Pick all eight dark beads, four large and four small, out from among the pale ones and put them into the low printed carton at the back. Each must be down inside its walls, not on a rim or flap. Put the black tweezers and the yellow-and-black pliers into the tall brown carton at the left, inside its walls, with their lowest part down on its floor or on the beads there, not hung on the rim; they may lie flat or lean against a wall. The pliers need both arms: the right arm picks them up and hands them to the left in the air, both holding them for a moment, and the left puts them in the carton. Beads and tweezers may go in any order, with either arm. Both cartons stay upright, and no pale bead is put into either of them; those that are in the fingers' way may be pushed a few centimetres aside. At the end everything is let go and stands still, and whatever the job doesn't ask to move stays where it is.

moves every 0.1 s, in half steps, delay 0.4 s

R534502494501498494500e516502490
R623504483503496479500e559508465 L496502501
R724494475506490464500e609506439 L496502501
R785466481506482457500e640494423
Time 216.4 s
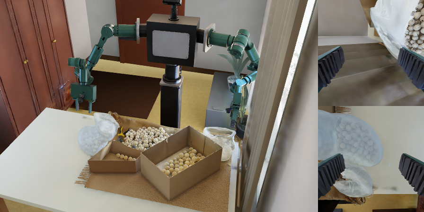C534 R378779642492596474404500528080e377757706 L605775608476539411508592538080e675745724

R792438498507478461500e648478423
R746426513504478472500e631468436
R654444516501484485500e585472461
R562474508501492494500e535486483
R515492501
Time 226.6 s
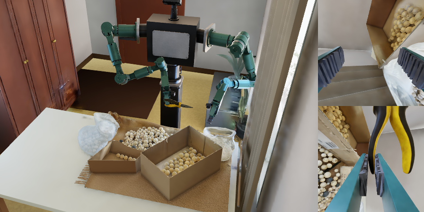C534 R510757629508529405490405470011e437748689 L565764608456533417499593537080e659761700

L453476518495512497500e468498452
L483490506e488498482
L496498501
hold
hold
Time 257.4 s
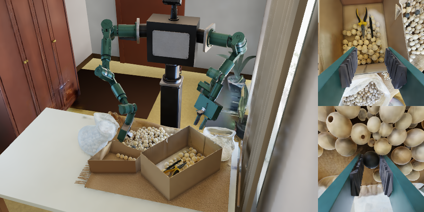C534 R434830630467594510476502403023e417731670 L552770593460588475445499584040e579755658

hold
hold
R512458514
R523416527
R524402531
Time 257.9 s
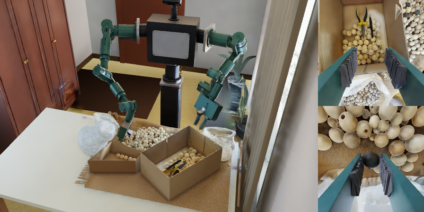C534 R435825630468594510476502403023e414730669 L552770593460588475445499584040e579755658

R522404530
R513410493492498494490
R502416458485498487490
R488430431480498484490
R483442414477496481490
R479444406475496481490
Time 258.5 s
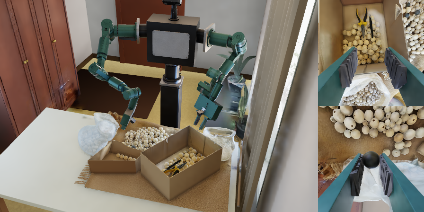C534 R441804636469595509476502403023e407726667 L552770593460588475445499584040e579755658

R480444408475496481490
R480444408475496481490
R478444409475496481490
R478444411475496481490
R480444410475498481490
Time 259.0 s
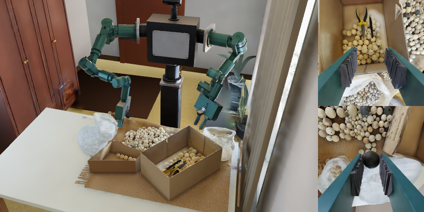C534 R438787617484598489479486403023e394718665 L552770593460588475445499584040e579755658

R480442408477498481490
R480442410477496481490
R488468449489540472490
R495492487503586460490
R500502500508594457490
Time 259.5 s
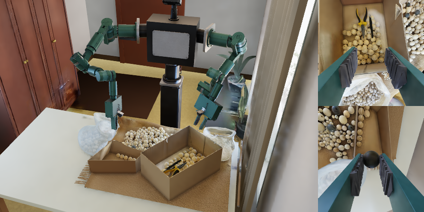C534 R433772592502594467478468408023e384713666 L552770593460588475445499584040e579755658

R500500500508594457490
R500502502510594456490
R502502501510594456490
R500500502505552476490
R500500500501510496490
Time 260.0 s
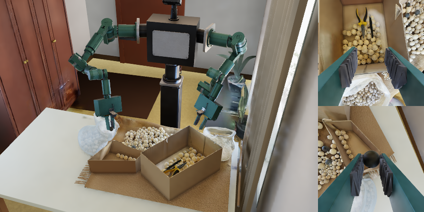C534 R430766583508591458422480440023e383715667 L552770593460588475445499584040e579755658

hold
hold
hold
hold
R501506496e504502499
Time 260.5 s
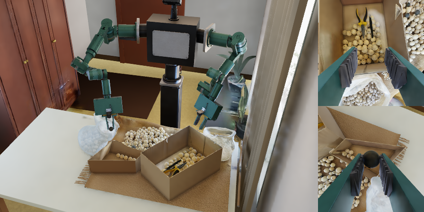C534 R431766583509591459401503486023e385719668 L552770593460588475445499584040e579755658

R504524483500500498490e512506499
R506548466499500496490e520512499
R504572456499502494490e531518499
R503592454e537522499
R499610461e541522500
R496620474e542524502
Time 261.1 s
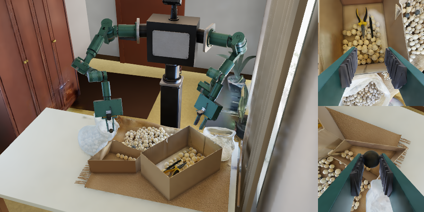C534 R431770580509590458401503486023e387720667 L552770593460588475445499584040e579755658

R491624490e540524505
R490620502500500502490e538522505
R493606512501500506490e536516504
R495582515e530512503
R498548511500498502490e517508502
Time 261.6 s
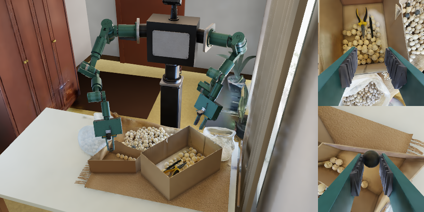C534 R430793570511590457401505486023e396725667 L552770593460588475445499584040e579755658

R499518504e508502500
hold
hold
hold
hold
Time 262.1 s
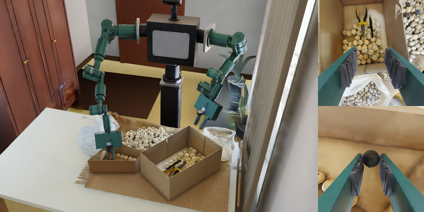C534 R428818573508591459401502485023e403729669 L552770593460588475445499584040e579755658

R500500500500500500514
R500500500500500500511
R500500500500500500507
hold
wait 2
R497454515
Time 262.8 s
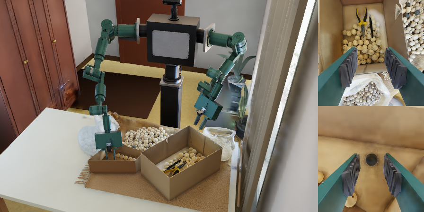C534 R428818573508591459401502485034e403729669 L552770593460588475445499584040e579755658

R494410528
R489408540503498503507
R495420547503496503507
R514436548506486507500
R527454553511476510500
R538458555511472512500
